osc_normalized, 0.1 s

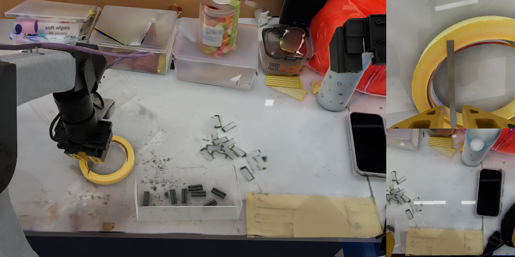R 275 -273 313, 49 0 -87, 1 -100 1, 94. L 291 182 29, -5 0 -100, -17 -99 1, 14. Camera -119 -1 707, 58 -2 -82, -2 -100 2

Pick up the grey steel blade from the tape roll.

[0.000, 0.000, 0.000, 0.000, 0.000, 0.000, -1.00, 0.001, -0.001, -0.016, -0.002, -0.008, -0.002, 0.71]
